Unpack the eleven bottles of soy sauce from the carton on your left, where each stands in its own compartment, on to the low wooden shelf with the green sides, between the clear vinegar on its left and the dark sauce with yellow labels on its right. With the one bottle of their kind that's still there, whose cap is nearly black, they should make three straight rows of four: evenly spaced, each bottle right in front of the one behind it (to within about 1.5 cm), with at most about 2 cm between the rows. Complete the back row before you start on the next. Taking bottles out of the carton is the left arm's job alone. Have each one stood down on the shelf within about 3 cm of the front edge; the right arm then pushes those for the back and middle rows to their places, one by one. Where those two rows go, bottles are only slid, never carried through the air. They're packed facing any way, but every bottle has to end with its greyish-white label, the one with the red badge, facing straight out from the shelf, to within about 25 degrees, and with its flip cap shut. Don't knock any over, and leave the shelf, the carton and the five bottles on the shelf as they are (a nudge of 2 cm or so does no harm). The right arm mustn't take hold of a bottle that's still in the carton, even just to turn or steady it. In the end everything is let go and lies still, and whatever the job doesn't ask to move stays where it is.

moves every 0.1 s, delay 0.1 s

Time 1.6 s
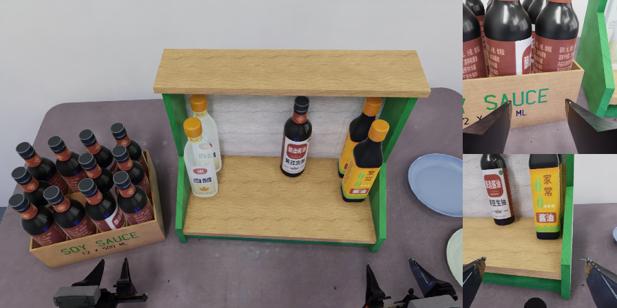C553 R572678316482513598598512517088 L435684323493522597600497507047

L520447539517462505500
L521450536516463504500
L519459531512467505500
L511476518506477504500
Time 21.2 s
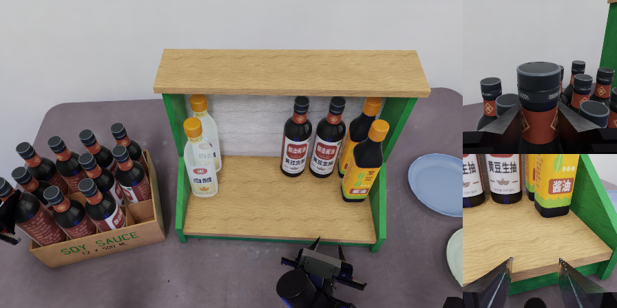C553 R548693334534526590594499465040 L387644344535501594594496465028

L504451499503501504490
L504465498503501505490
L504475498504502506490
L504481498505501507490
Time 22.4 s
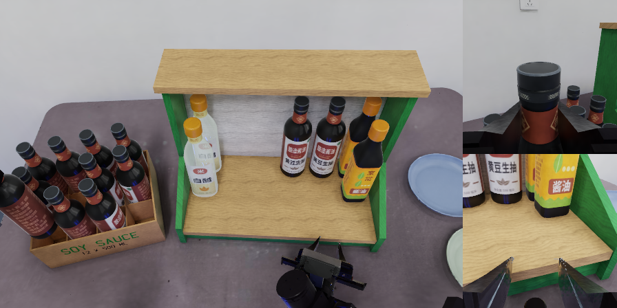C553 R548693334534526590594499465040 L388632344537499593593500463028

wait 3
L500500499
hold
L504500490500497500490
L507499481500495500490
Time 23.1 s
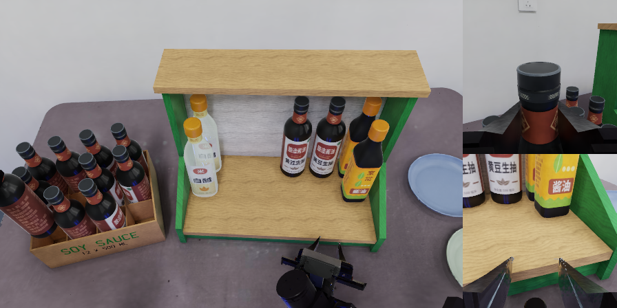C553 R548693334534526590594499465040 L388632342535499594594500465028

L516498466499493500490
L521498456499490499490
L532500460499491499490
L539501470499493498490
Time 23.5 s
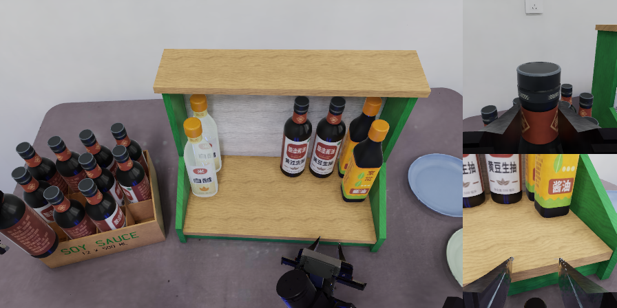C553 R548693334534526590594499465040 L397629327524499597597502476028

L548503490498495497490
L553504505498496497490
L556505515498497498490
L556506520498497499490
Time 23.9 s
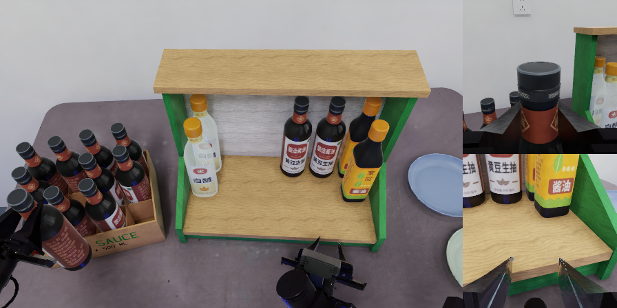C553 R548693334534526590594499465040 L420630326523500597597499477028

L556503522499496500490
L555500523501494501490
L554496523503490502490
L553491524506487501490
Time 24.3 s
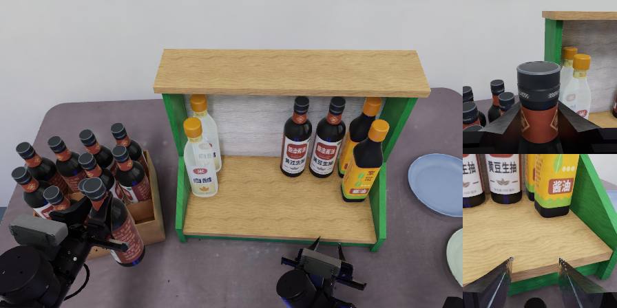C553 R548693334534526590594499465040 L446636334522510597598500478028

L552487524508483500490
L552483525510480497490
L552482525510478495490
L551486525509478494490
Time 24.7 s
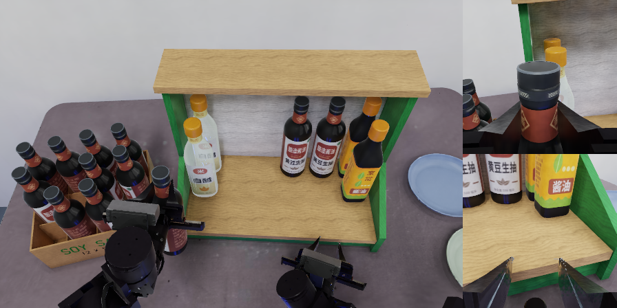C553 R548693334534526590594499465040 L470639343502508600600506498028

L547493525507477495490
L543500526505478495490
L530506522503481496490
L521510518502485497490
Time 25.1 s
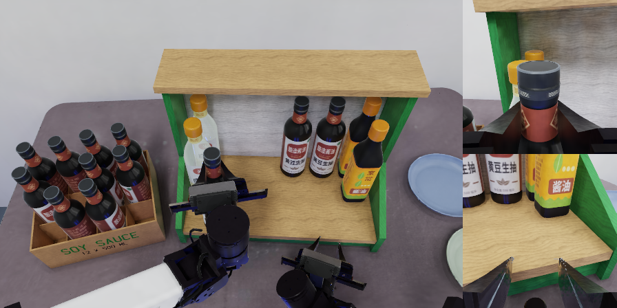C553 R548693334534526590594499465040 L490641353477503597597503523028

L509512510502490499490
L504513505501495499490
L501510502
L500510501
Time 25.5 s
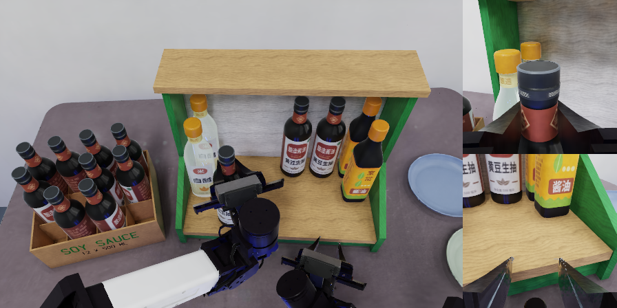C553 R548693334534526590594499465040 L492646356467502594594502533028

L501507501
L501505501
L501503501
L501502501
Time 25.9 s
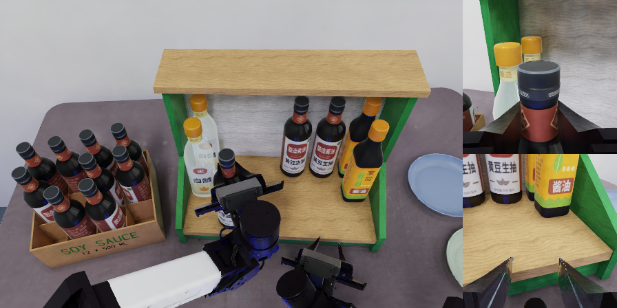C553 R548693334534526590594499465040 L492647356467502594594501533028

hold
hold
hold
hold
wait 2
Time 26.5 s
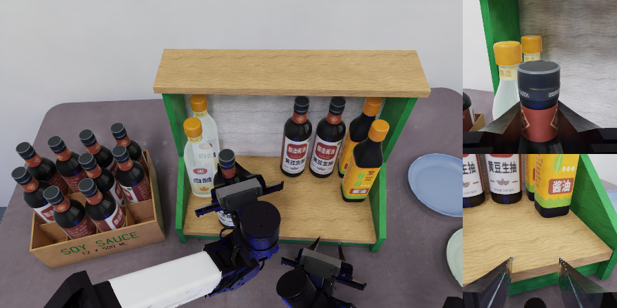C553 R548693334534526590594499465040 L492648356467502594594501533028

hold
L500503500500500500520
L500505500500500500520
L500506499500500501513
L501516499496500506500
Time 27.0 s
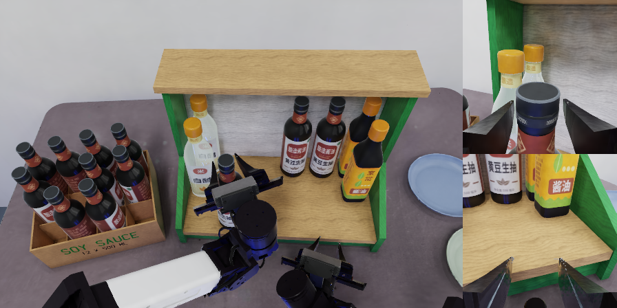C553 R548693334534526590594499465040 L492644356467499594594492533045

L507518485494500509500
L513519472494500510500
L509519460495506510500
L502518455496511510500
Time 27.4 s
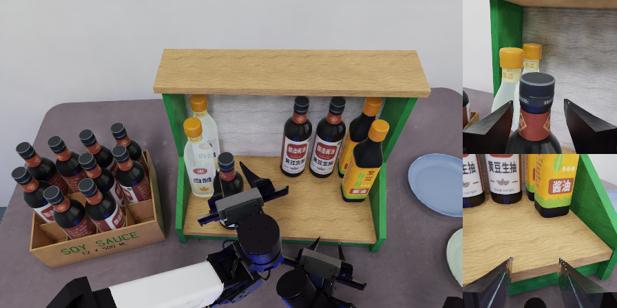C553 R548693334534526590594499465040 L495645347471499596595493529046

L481518467496520509500
L466522479497527509500
R498500500500500500506 L451526490497528509500
R496500500500500500506 L446531493496527509500
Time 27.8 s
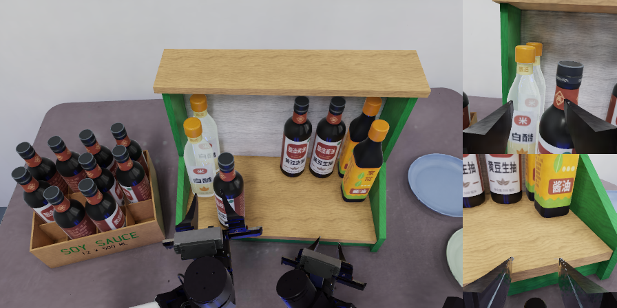C553 R548693334535526590593499465042 L479646337498495600600493502046

R478500499 L441534495494523509500
R460500499 L440537495493520509500
R444501499500499500500 L439540494492514508500
R438502498 L439543493490510507500
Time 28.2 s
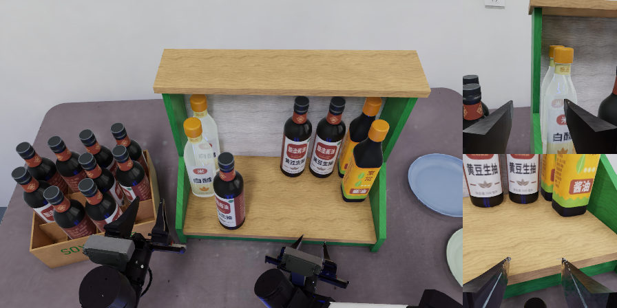C553 R533693335533526591594499466045 L450648336517490598598498483046

R435502497500499499500 L438543493489508504500
R435502497 L438542493489507502500
R435502498499499499500 L439537491491509499500
R437502497 L438530488493511498500
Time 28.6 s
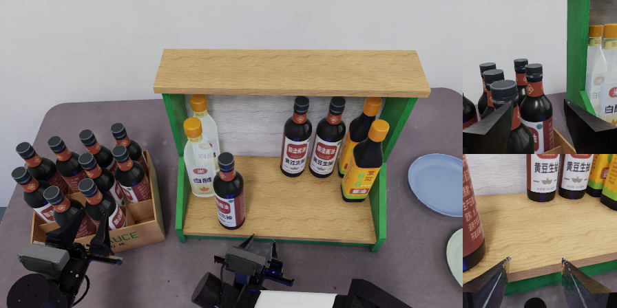C553 R505693336531526591595500468045 L421657334520496598598504480046

R449502497 L443524486494513497500
R461503497500500497500 L448519485495513497500
R480502498 L468516488496510496500
R494502499 L486514492496506494500
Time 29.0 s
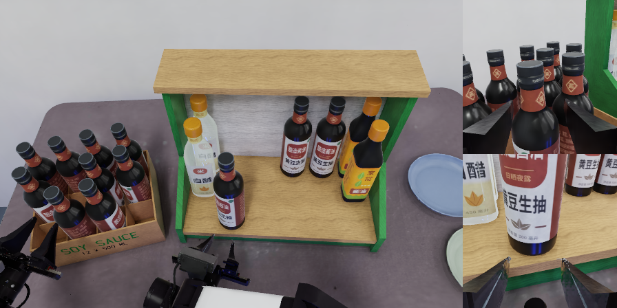C553 R487693336530527592595500469045 L399661331531498595595506469046

L497512496496504494500
L499513499495501492500
L501514499495500492500
L501514499495500492500
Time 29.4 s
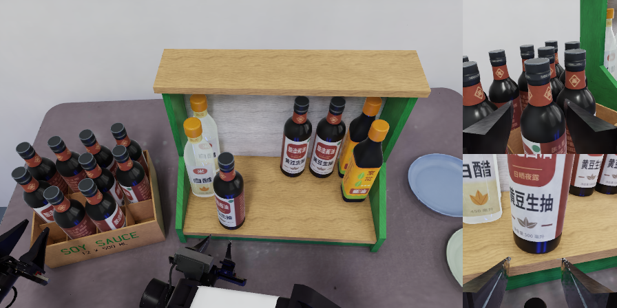C553 R487693336531526591595499468045 L398660330534498594594507466046

L501514500495500492500
L501514500495500491500
L501511500496500493500
L501506500498500496500
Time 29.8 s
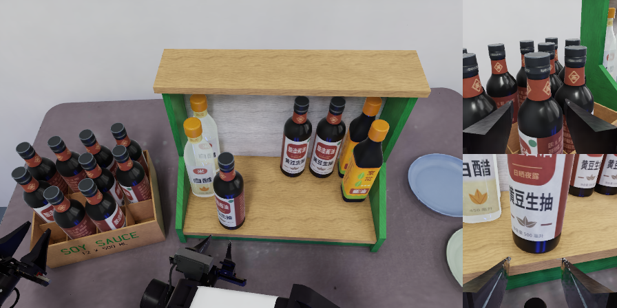C553 R487694336531526591595499468045 L399663330534499594594501466046

L500504500
hold
hold
hold
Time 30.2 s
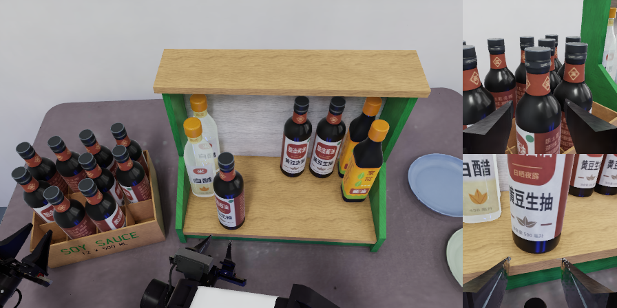C553 R487694336531526591595498468045 L399664330534500594594499466046

hold
R501499504 L501500503500502500500
R502499508 L502500506500503500500
R507498520 L506498519500509500500
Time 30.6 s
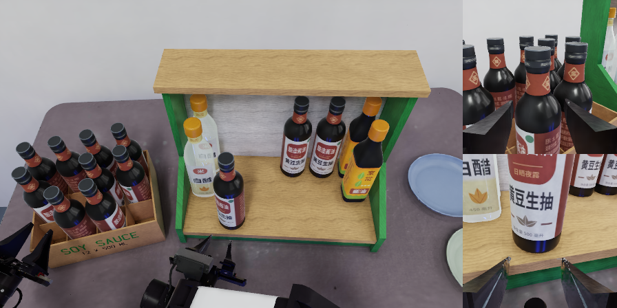C553 R488694337531526591595498468045 L399664331536500593593499464046

R510496531 L509498530500514501500
R507496529 L511499532500515501500
R502497521 L512500530500514500500
R499499514499497501500 L511500522500511500500
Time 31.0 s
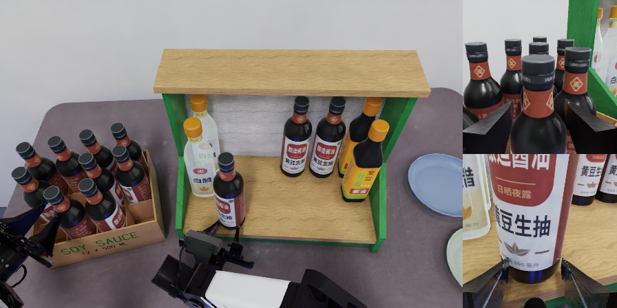C553 R492694346532525591594498467045 L403664343552500585585498448046

R500499513499497501500 L510500516500509500500
R501499515499496501500 L506500508500505501464
R502499518499494502500 L502501503500502500464
R502499521499492503500 L500500500500501500477
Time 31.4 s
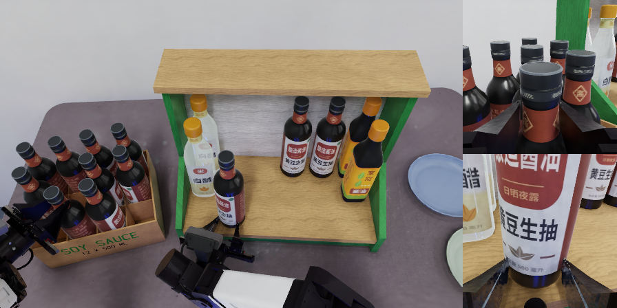C553 R492694349528525593596497472046 L406663347559500581581499441028

R502499522499491502500 L500500500500500500482
R502499522499491502500 L500500500500500500482
R502499521499491501500 L500500500500500500482
R502499523500489501500 L500498500
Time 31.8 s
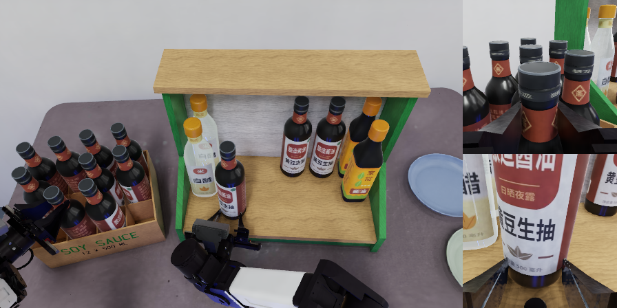C553 R493694355518526595598498482047 L406663347559500581581499441028

R502499525500488501500 L500496500501500501490
R503498532500484502500 L500483500502500503490
R504498536500481501500 L500470500504500504490
R505497539500479501500 L500452500505500504490
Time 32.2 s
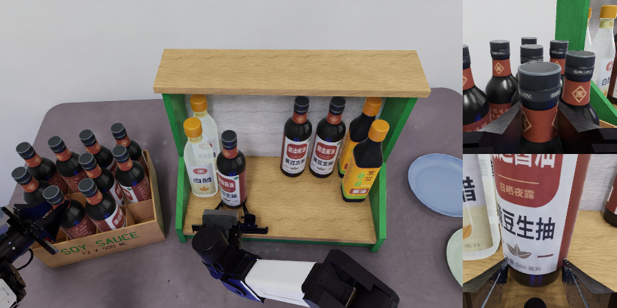C553 R495694364501527596600499499047 L406662347558501581581495442028

R505498539500479500500 L499438501506500506490
R505498537501480500500 L499434500505500505490
R505499535501482500500 L499438500504499504490
R504499527501488500500 L500449499503499503490
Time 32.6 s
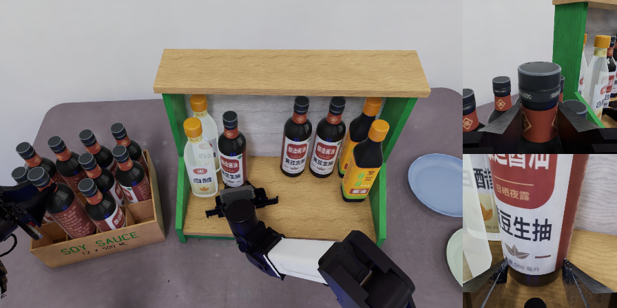C553 R496694377477528593597500524047 L405643347559500580580496441028

R504500520501494500500 L501456499503500503490
R504500515 L500470499504500504490
R504500515 L500479498505499505490
R504500515 L501483498505499505490
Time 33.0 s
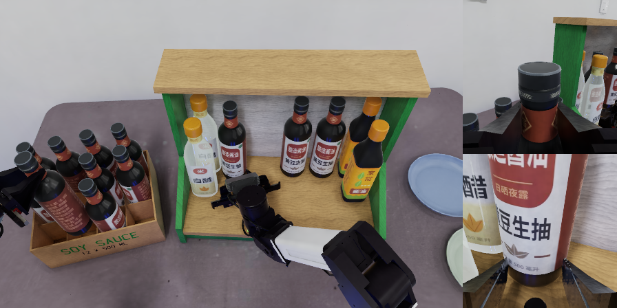C553 R496694383472528592596500529047 L405636348559501580580494441028

R505500514 L501483498505499505490
R506500510 L501483498506499506490
R506500507 L501482498506500507490
R506500499 L501482499507499507490
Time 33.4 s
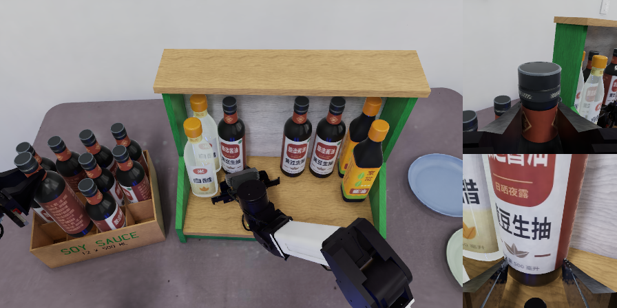C553 R496695385472528592596500530047 L405635347559501580580494441028

R505499493 L501487499505499505490
R504497475 L500493500503500503490
R498490459 L500497500
R493487466503498503500
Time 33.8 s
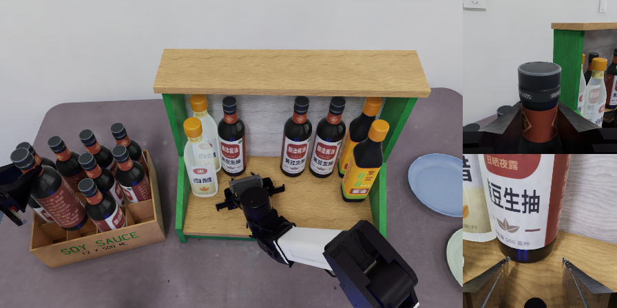C553 R499697376475530592596497527047 L405632347559500581581500441028

R495489482503499503500
R500492496502500503500
R500493499
R498492500502499502500
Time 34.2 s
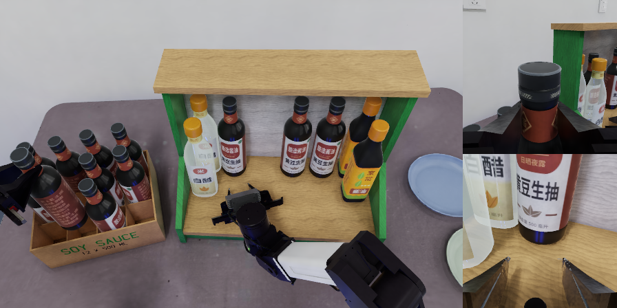C553 R498696372474530592596498528047 L405631347559500581581500441028

R498492500502499502500
R497492500502499502500
R497493500502499502500
R498495500
R498497500
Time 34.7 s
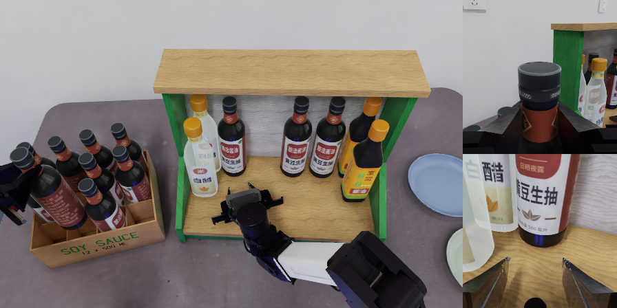C553 R497694372474528592596499528047 L405631347559500581581500441028

R499498500
hold
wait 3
R502500499 L500500499
R504500497 L500500498
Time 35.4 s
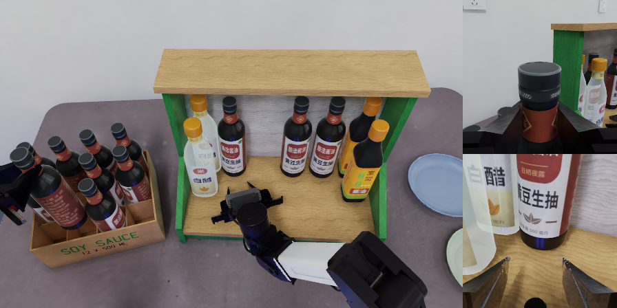C553 R497694372473527592596499528047 L405631347559500581581500441028

R521498488500502500500 L504500490500497499490
R537497480500505500500 L508500481500495499490
R553495472501508501500 L516500466499493499490
R563494467501509501500 L521501457498490498490
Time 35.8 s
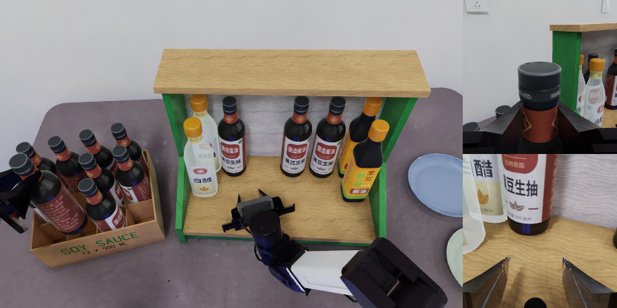C553 R507694365476528593597498526047 L407631341555499583583502445028

R568493465501510501500 L531503462498490498490
R567492466501510501500 L538505472498491497490
R567494465501510501500 L546508492498492497490
R567494464501510501500 L553510506497495497490
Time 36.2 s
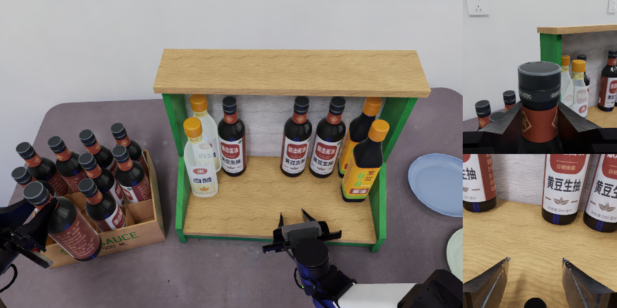C553 R535691347487528595599498514047 L424630327546499589589501454028

R566495464500510501500 L556511516497495498490
R566496464500510501500 L557509519498495500490
R555500469499508500500 L557506521500493501490
R544502474498505499500 L556501522503491501490
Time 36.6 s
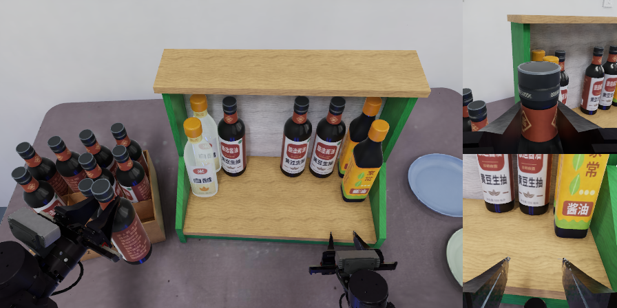C553 R560687333500524597600501500047 L450636332545506589589497455028

R524503485498502499500 L555496523505486500490
R510505493 L554488524508482499490
R503503498 L552482524510478497490
R502501499 L550477525511475495490
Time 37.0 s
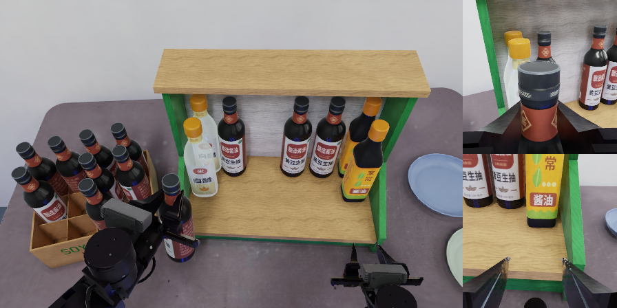C553 R566688329501526597600500498047 L475643340529512595595504470028

L549477525510473493490
L550483524508473493490
L547490521506473494490
L545496518505474495490
